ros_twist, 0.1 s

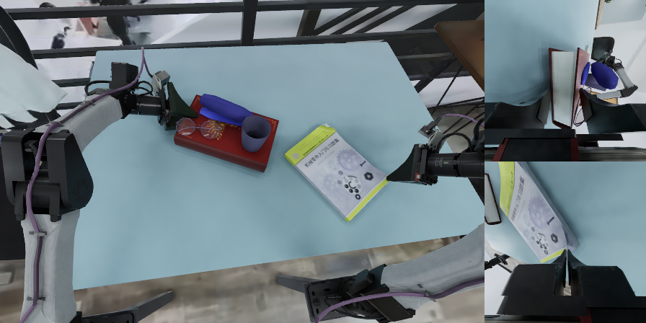R 273 -507 51, 43 39 -82, -12 -87 -48, 2. L 525 59 44, 14 -91 -39, -12 -41 91, 61. Camera 100 -13 616, 42 -11 -90, -13 -99 6

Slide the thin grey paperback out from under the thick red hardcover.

right_twist: {linear: {x: -0.003, y: 0.008, z: 0.004}, angular: {x: 0.08, y: 0.04, z: 0.02}}
right_gripper: {position: 0.000}
left_twist: {linear: {x: -0.016, y: -0.014, z: 0.007}, angular: {x: -0.21, y: -0.03, z: -0.16}}
left_gripper: {position: 0.027}
